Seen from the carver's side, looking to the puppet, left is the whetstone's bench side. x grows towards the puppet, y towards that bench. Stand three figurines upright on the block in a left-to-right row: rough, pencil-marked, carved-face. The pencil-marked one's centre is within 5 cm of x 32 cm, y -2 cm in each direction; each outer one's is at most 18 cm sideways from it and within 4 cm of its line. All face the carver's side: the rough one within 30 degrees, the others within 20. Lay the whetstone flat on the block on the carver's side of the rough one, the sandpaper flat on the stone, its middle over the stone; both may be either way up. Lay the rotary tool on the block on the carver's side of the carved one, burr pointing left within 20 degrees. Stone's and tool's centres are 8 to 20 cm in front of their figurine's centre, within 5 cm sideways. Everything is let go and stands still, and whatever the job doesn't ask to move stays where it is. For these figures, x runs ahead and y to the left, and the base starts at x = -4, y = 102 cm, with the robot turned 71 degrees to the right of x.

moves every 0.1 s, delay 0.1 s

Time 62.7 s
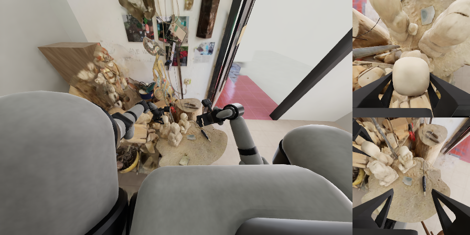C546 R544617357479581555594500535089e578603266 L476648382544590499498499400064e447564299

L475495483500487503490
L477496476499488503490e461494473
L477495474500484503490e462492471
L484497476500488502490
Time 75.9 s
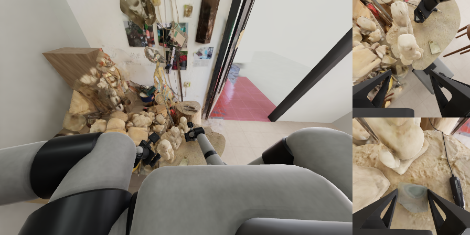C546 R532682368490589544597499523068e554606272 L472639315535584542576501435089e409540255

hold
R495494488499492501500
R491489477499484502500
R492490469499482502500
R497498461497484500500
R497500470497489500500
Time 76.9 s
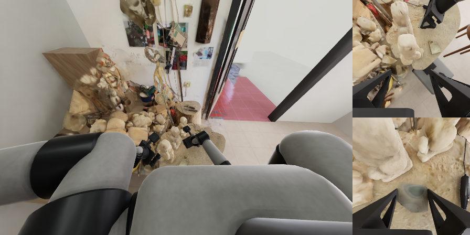C546 R523673348472589538584503555068e569609259 L472639315535584542576501435089e409540255

R495502473498496500500
R492498468499495500500
R488496464499493501500
R495502472498496500500
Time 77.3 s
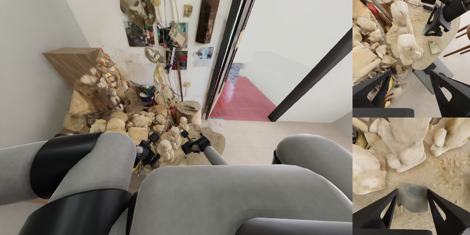C546 R518672336468588534579505561068e573609252 L472639315535584542576501435089e409540255

R497502474499496500500
R493498471500495500500
R491499469499494500500
R494501473499495500500
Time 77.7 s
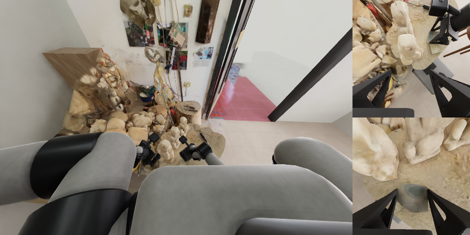C546 R515672325465589531575507566068e577609247 L472639315535584542576501435089e409540255

R499500487
R500505492
R500509493
R500511491500499499500
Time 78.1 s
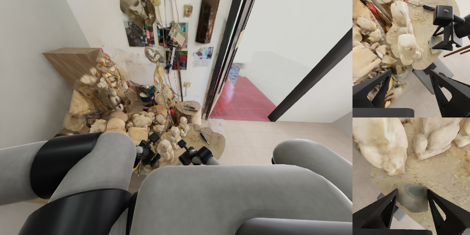C546 R514672321464588530574507567068e578608244 L472639315535584542576501435089e409540255

R501511491
R501509494500499499500
R501507495
R502507496
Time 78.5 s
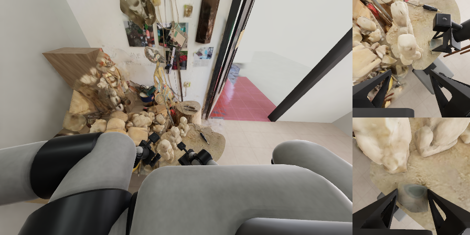C546 R514675319464589529573507568068e578608243 L472639315535584542576501435089e409540255

R502507497
R502507498
R502506498
R502505499
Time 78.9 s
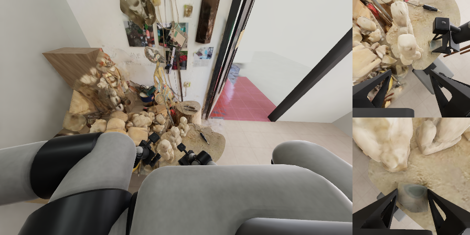C546 R514677318464589529573507568068e578608242 L472639315535584542576501435089e409540255

R502504500
R502503500501499500522
R502502500501499500522
R502502499500500499514
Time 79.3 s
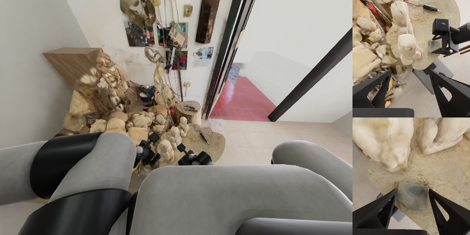C546 R514678318464588529572507569087e578608242 L472639315535584542576501435089e409540255

R502502499
R502502500
R501502499
hold
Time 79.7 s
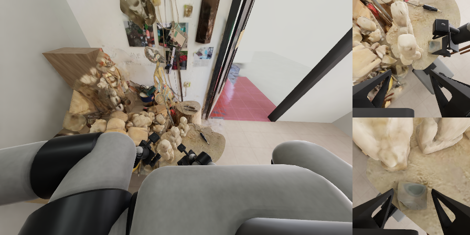C546 R514678318464589529572506569089e578608242 L472639315535584542576501435089e409540255

hold
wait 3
R505481498
R510462496
R517465507501502501500
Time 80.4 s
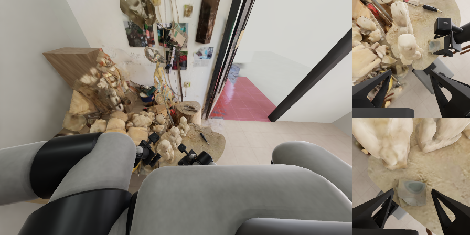C546 R516672317465589529573506569089e580608241 L472639315535584542576501435089e409540255

R525482515500505501500
R531491519499506500500
R526490520500506501500
R525492521500506502500
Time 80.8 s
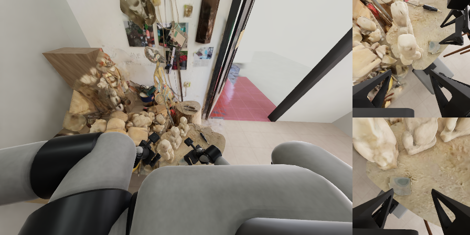C546 R527667324467589532578507562089e584607241 L472639315535584542576501435089e409540255

R526493523500506502500
R515494516500504501500
R515495516500504501500
R521497519499505501500e506497512
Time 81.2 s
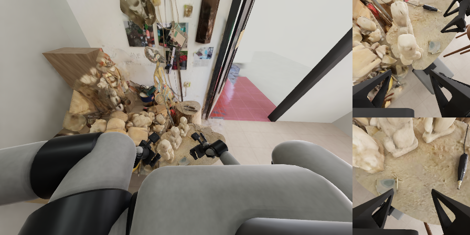C546 R536666331468588534582508557089e585606244 L472639315535584542576501435089e409540255

R529497525500507501500e507496514
R518494520501504500500
R516498519501504500500
R518500523500505502500
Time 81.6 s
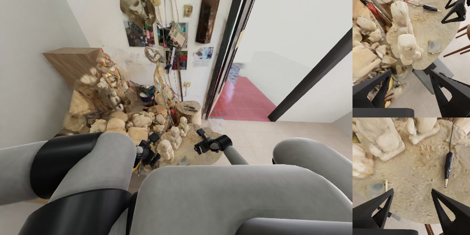C546 R546667340471589535586509550089e586606249 L472639315535584542576501435089e409540255

R524500529500507502500
R513494523502504501500
R509497522502505502494
R515501527501507503494
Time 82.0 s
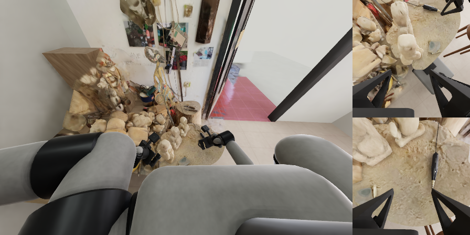C546 R553667348473589538589508544086e585605253 L472639315535584542576501435089e409540255

R519503529500508502488
R511496525502505502488
R505497522502504502488
R506501519501504502488
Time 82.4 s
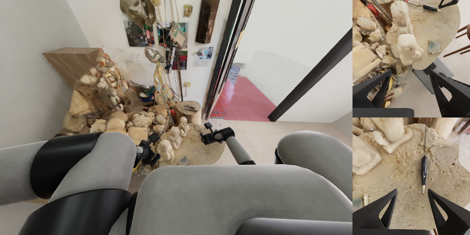C546 R560669356475589539593510536068e583605259 L472639315535584542576501435089e409540255

R506502517500504501488
R505497517501503501490
R504496515502503501495
R504498512502502501500
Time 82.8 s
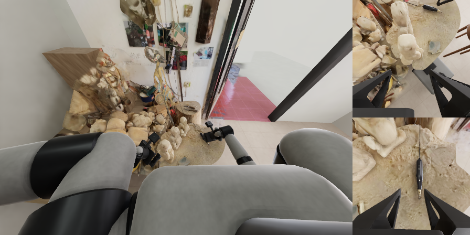C546 R562671361476589540594511531052e581605263 L472639315535584542576501435089e409540255

R503499510501502501500
R503498511
R503496512501502501500
R503496512
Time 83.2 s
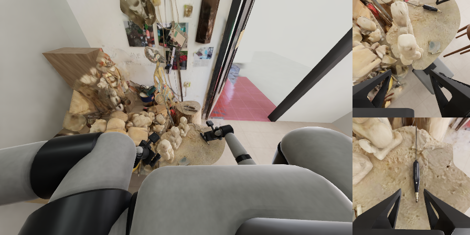C546 R563672363476589540595512529052e580605265 L472639315535584542576501435089e409540255

R502497508
R500496506
R500496504
R500496504
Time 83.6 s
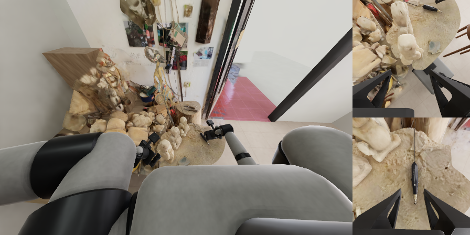C546 R564672364476589540595512529052e580604267 L472639315535584542576501435089e409540255

R500496504
R500496504
R500497504
R500498502
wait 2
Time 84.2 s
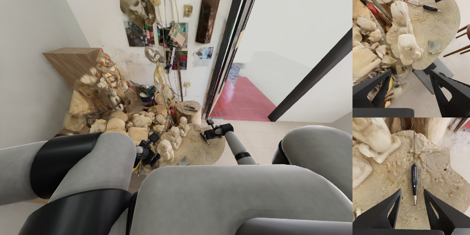C546 R564671365476588541595512529052e579604268 L472639315535584542576501435089e409540255

hold
R500514504500499500500
R500528509500498500500
R500524505
R493518508
R491519513
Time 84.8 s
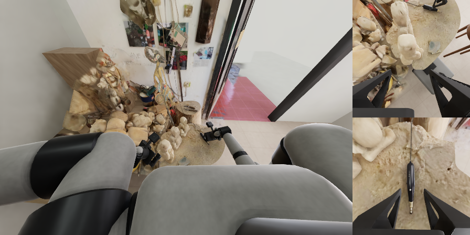C546 R565681368477588541595512529052e577603272 L472639315535584542576501435089e409540255

R492513508
R492507504
R495506506
R496504503500499500460
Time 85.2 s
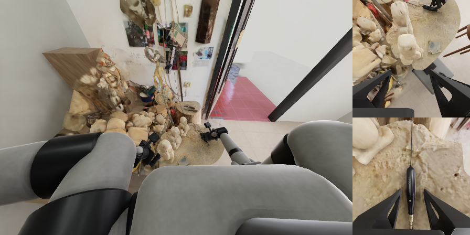C546 R563687371476588541595512530052e575602276 L472639315535584542576501435089e409540255

R497500501500499500460
R500499501501499499464
R500499501500500499479
R499499500500500500479
